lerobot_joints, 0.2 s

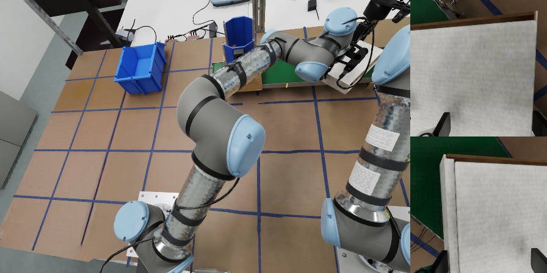R joints 75 -44 52 -81 -81 -243, 728 -386 125, -27 25 -93, -69 63 36, 88. L joints -129 -143 -54 -51 91 95, 630 -294 120, 27 -25 -93, -68 63 -37, 88. Camera -2 2 859, 40 24 -89, 9 -97 -22
{"right_j1.pos": 75.4, "right_j2.pos": -43.6, "right_j3.pos": 52.0, "right_j4.pos": -80.7, "right_j5.pos": -81.2, "right_j6.pos": -242.5, "right_grip.pos": 100, "left_j1.pos": -129.0, "left_j2.pos": -143.2, "left_j3.pos": -53.7, "left_j4.pos": -51.2, "left_j5.pos": 90.6, "left_j6.pos": 94.7, "left_grip.pos": 100}

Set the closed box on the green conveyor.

{"right_j1.pos": 75.3, "right_j2.pos": -43.0, "right_j3.pos": 51.7, "right_j4.pos": -80.4, "right_j5.pos": -81.2, "right_j6.pos": -242.7, "right_grip.pos": 100, "left_j1.pos": -129.0, "left_j2.pos": -142.3, "left_j3.pos": -55.3, "left_j4.pos": -50.2, "left_j5.pos": 90.6, "left_j6.pos": 94.7, "left_grip.pos": 100}
